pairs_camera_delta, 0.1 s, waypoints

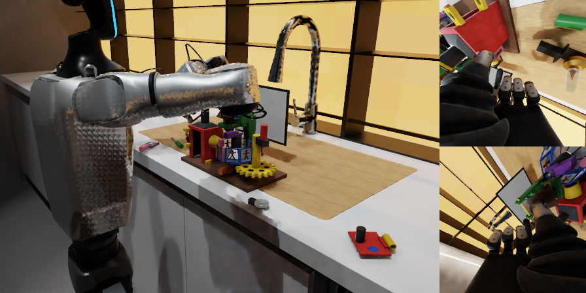R 13 -126 868, 53 54 65, 5 75 -66, 24, tips -6 -76 142, -4 -116 143, 3 -82 91, 19 -84 92, 32 -91 85. L -67 -80 1063, 44 85 -28, 83 -27 49, 28, tips -4 81 138, -2 124 140, 6 89 85, 19 95 85, 32 100 78. Camera 378, 0 -94 -33

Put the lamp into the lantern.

R: position x=+0 y=+0 z=+0 rotation rx=-0.2 ry=-0.4 rz=+0.0 grip=+3 thumb thumb_x=+0 thumb_y=-1 thumb_z=+0 index index_x=+0 index_y=+1 index_z=+0 | L: position x=-1 y=+12 z=+19 rotation rx=+12.5 ry=+0.5 rz=+9.0 grip=-1 thumb thumb_x=+0 thumb_y=+1 thumb_z=+0 index index_x=+0 index_y=+0 index_z=+0 middle middle_x=+0 middle_y=+0 middle_z=+0 ring ring_x=+0 ring_y=+0 ring_z=+0
